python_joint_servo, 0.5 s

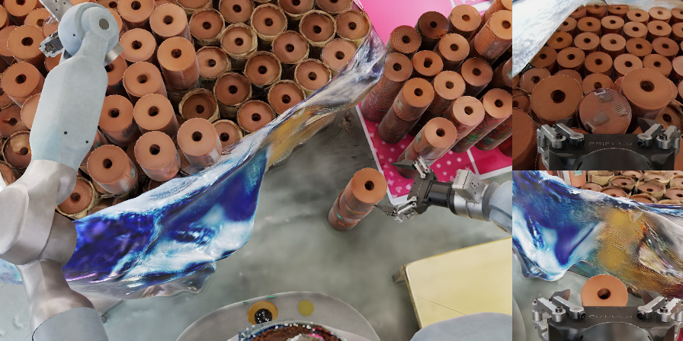R joints -51 -2 -30 104 53 13 -18, 337 -317 444, 45 57 -69, 79 -62 0, 99. L joints -12 -74 33 -40 -105 26 -62, 802 276 533, 53 32 -79, 52 -85 0, 92. Camera 116 13 1631, 25 -6 -97, -23 -97 0
right.servo_j([-0.884, -0.040, -0.532, 1.818, 0.922, 0.223, -0.319])
right.gripper.move(0.099)
left.servo_j([-0.203, -1.289, 0.582, -0.699, -1.840, 0.446, -1.075])
left.gripper.move(0.092)

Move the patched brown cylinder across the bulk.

right.gripper.move(0.100)
left.servo_j([-0.228, -1.327, 0.646, -0.579, -1.852, 0.439, -0.989])
